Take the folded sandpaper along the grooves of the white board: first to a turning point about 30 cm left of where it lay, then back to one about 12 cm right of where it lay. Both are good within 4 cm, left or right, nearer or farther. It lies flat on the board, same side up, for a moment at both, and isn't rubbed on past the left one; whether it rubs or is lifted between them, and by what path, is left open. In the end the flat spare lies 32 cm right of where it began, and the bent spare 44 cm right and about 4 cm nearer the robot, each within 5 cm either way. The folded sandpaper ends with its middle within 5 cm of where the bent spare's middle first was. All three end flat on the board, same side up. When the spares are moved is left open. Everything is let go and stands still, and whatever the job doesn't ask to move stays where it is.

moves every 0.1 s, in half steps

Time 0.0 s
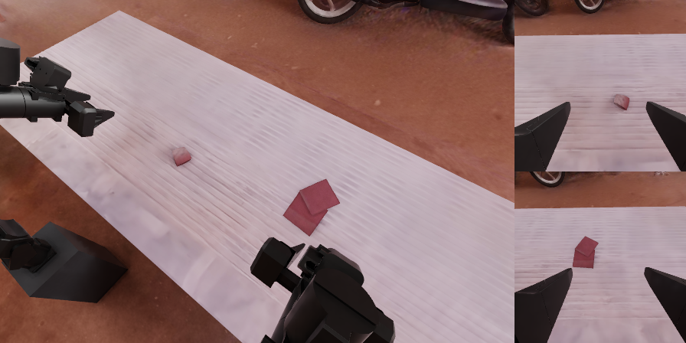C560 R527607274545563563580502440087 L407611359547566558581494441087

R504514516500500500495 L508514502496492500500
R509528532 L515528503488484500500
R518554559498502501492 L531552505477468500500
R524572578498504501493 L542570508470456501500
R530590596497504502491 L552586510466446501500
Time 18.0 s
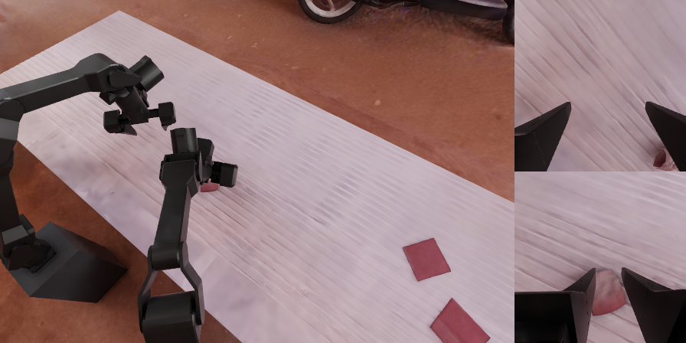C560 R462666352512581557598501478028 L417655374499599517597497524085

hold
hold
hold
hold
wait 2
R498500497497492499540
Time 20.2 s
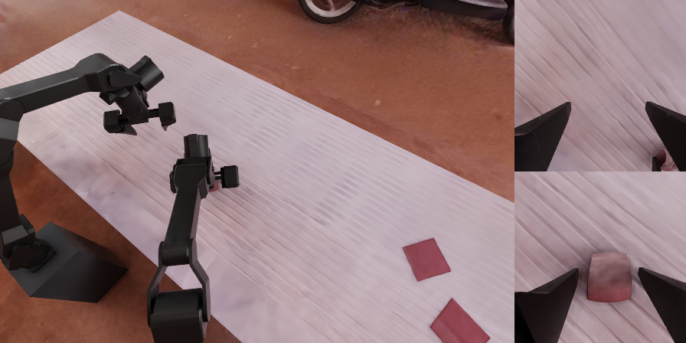C560 R458675347496588548600500509070 L417655374499599517597497524085

R499500498500500500492
R500500500500500500492
R500502500500500500492
R500500500500500500492
R499502498500500500492
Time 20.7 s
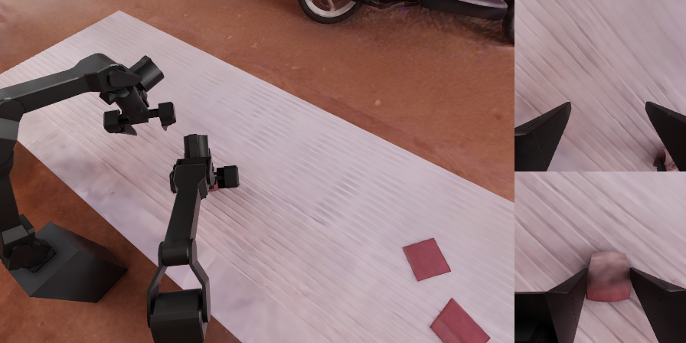C560 R458674346496588548600500509049 L417655374499599517597497524085

R498502501500500500492
R500502500500500500492
R501498502500500500492
R500502500500500500492
R500500500500500500495
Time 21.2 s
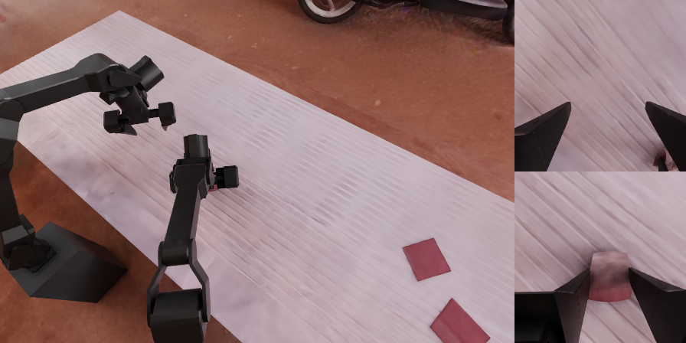C560 R458675346496588548600500509042 L417655374499599517597497524085

R502502499500500500493
R501500502500500500495
R500500500500500500495
R500498500500500500506
hold
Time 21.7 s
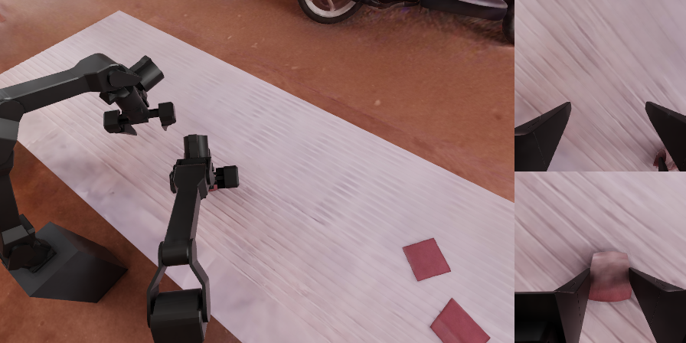C560 R458675346496588548600500509042 L417655374499599517597497524085

hold
R508484498
R517468493
R549470481500504500500
R575476473500510500500
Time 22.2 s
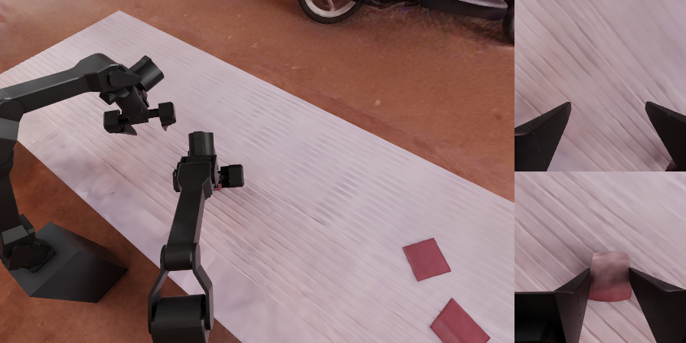C560 R464670344497588548600500506042 L417655374499599517597497524085

R602490465500512500500
R612500462499514498500
R615500460500514500500
R615500460500514500500
R615498460500514500500
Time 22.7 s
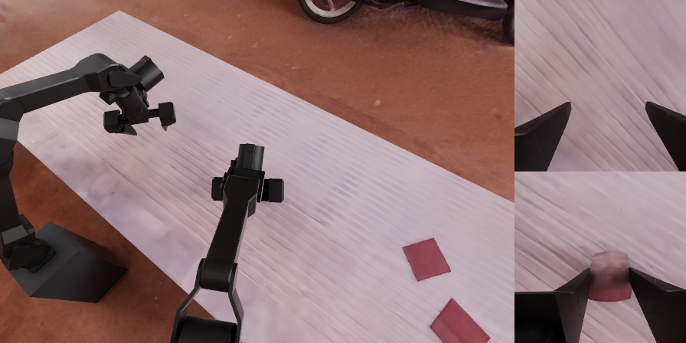C560 R493669335503588548600500494042 L417655374499599517597497524085

R615500460499514498500
R615498460499514498500
R614498458500512500500
R611498460500512500500
R605496463502512499500
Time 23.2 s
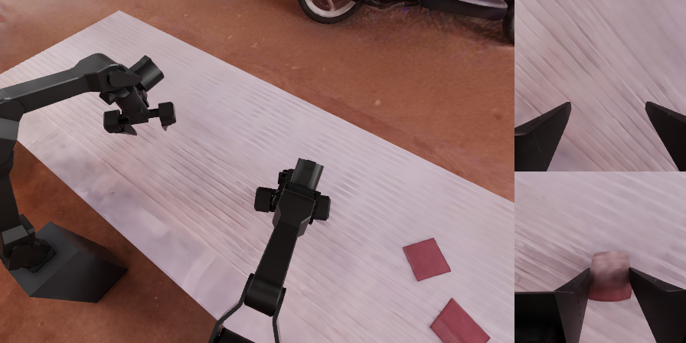C560 R522668326509588547598500482042 L417655374499599517597497524085

R578506471502510499500
R552518482500506500500
R524530493
R511534499
R500522500
